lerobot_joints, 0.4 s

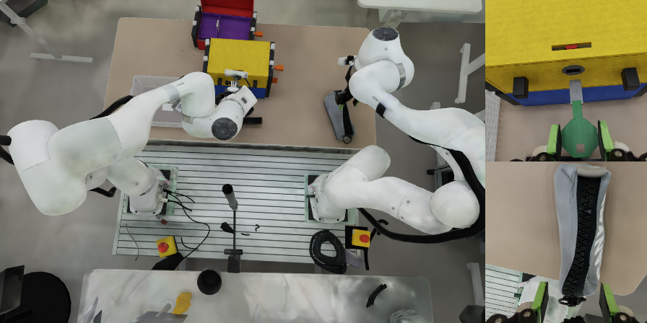R joints 44 -47 -38 -151 -26 98 13, 297 -418 146, -17 -4 -98, 26 -97 -1, 50. L joints -36 -25 -26 -148 42 141 -88, 303 18 182, 66 -4 -75, -4 -100 1, 35. Camera -173 -29 1164, 22 1 -98, 4 -100 0
{"right_j1.pos": 44.4, "right_j2.pos": -46.9, "right_j3.pos": -38.4, "right_j4.pos": -151.4, "right_j5.pos": -26.1, "right_j6.pos": 98.1, "right_j7.pos": 13.1, "right_grip.pos": 61, "left_j1.pos": -36.3, "left_j2.pos": -24.7, "left_j3.pos": -26.2, "left_j4.pos": -147.7, "left_j5.pos": 42.4, "left_j6.pos": 140.6, "left_j7.pos": -88.3, "left_grip.pos": 43}

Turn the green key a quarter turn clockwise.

{"right_j1.pos": 44.4, "right_j2.pos": -46.9, "right_j3.pos": -38.4, "right_j4.pos": -151.4, "right_j5.pos": -26.1, "right_j6.pos": 98.1, "right_j7.pos": 13.1, "right_grip.pos": 61, "left_j1.pos": -41.1, "left_j2.pos": -22.9, "left_j3.pos": -21.7, "left_j4.pos": -147.4, "left_j5.pos": 46.8, "left_j6.pos": 139.1, "left_j7.pos": -91.4, "left_grip.pos": 0}
